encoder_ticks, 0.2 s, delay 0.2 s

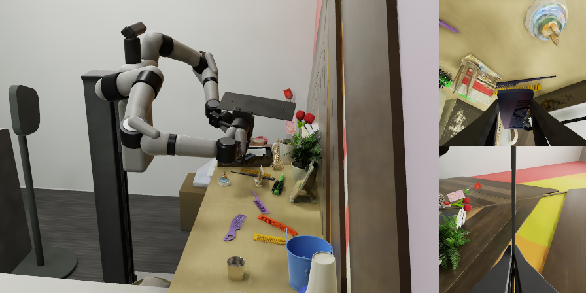R joints -14 64 -8 -98 -16 -76 4, 428 -197 396, 22 95 22, 8 -24 97, 2. L joints -63 36 -93 -114 -39 50 -75, 379 101 113, 17 30 -94, -85 53 1, 34. Camera 497 -1751 841, -10 93 -34, 99 11 0
1889,2780,1961,935,1870,1182,2094,2,1335,2461,995,753,1602,2616,1194,34

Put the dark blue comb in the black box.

1889,2780,1961,935,1870,1182,2094,0,1303,2600,957,708,1575,2444,1302,29
